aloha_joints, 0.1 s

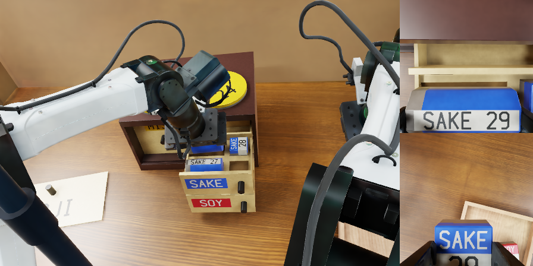R joints -20 85 80 -59 -13 -27, 346 -330 215, 46 8 -88, 16 -99 0, 37. L joints -43 114 104 -62 -14 -46, 362 -28 165, 38 -3 -92, 10 -99 7, 76. Camera -116 -201 700, 66 24 -71, 18 -97 -16
[-0.745, 1.984, 1.811, -1.091, -0.250, -0.794, 0.80, -0.346, 1.489, 1.391, -1.035, -0.232, -0.468, 0.39]

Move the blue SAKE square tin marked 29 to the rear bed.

[-0.745, 1.984, 1.802, -1.073, -0.246, -0.791, 0.37, -0.346, 1.489, 1.391, -1.035, -0.231, -0.468, 0.00]
